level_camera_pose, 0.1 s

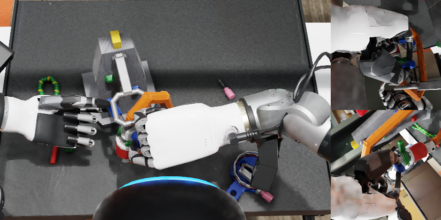R -20 661 255, -63 71 32, -70 -33 -64, 14, tips 5 87 180, -5 118 178, -14 82 116, -32 84 115, -51 89 116. L -66 663 313, 94 -33 7, -31 -93 -21, 14, tips -3 -84 181, -12 -116 177, -21 -81 116, -38 -83 114, -56 -87 113. Camera 861, 3 91 42, 100 -3 0
R495665314437571532430467436014t500500500i500500500m500500500r500500500l500500500 L483666328594467507469407479014t500500500i500500500m500500500r500500500l500500500

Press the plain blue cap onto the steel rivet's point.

R495665314437571533430467436000i500499500 L484665328594467508469407479000
